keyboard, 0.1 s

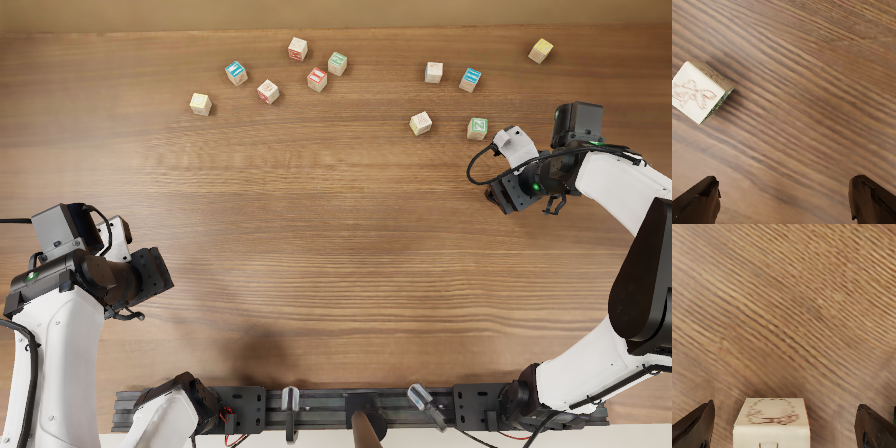R 307 762 320, -18 94 28, 84 0 54, 67. L -314 698 129, -8 98 21, 89 -3 46, 59. Camera 786, -1 95 31, 100 1 0

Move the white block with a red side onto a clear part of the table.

L> x1
